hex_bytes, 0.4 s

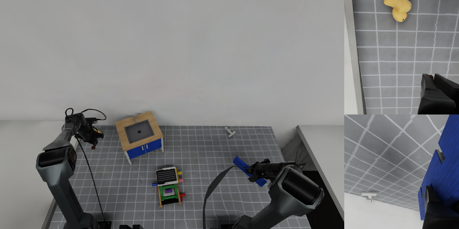R 382 868 348, -32 87 38, -76 0 -65, 13. L -416 854 498, 5 100 5, 100 -5 -3, 8. Camera 965, 0 78 63, 100 0 0

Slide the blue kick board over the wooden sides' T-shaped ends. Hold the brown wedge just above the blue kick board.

70EA1781F7707FE707FFF71196367678B88071FFFF
